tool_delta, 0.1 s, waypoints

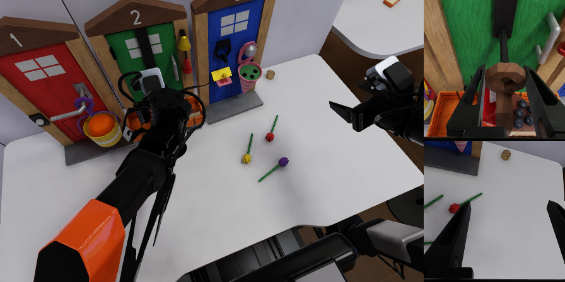R 297 403 336, -30 50 81, 85 -24 46, 71. L -131 429 379, -29 24 93, 95 -2 30, 38. Camera 677, 0 88 48, 100 0 0

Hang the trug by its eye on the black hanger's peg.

R500500500500500500501 L498500503500499500462
